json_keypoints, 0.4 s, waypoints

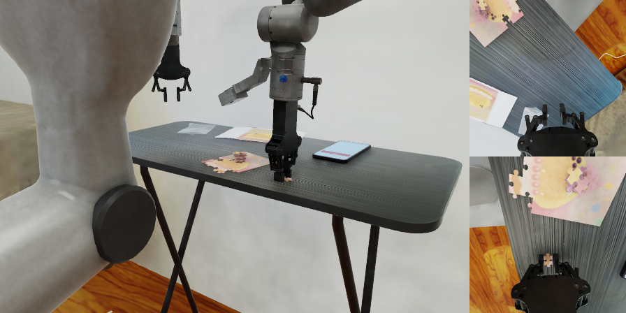R 306 -134 12, 1 1 -100, 100 -1 1, 18. L 379 210 120, 0 0 -100, -71 71 0, 23. Camera -292 -451 238, 78 56 -28, 58 -82 0
{"right": {"points": [305.0, -135.0, 131.8, 286.6, -133.7, 11.7, 324.8, -134.1, 11.9]}, "left": {"points": [379.5, 210.5, 239.9, 364.3, 225.6, 119.9, 394.7, 195.3, 119.9]}}

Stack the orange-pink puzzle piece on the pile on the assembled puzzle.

{"right": {"points": [302.4, -136.2, 137.0, 290.0, -135.3, 17.0, 316.0, -135.5, 17.1]}, "left": {"points": [379.4, 210.5, 239.9, 364.5, 225.4, 119.9, 394.1, 195.0, 119.9]}}
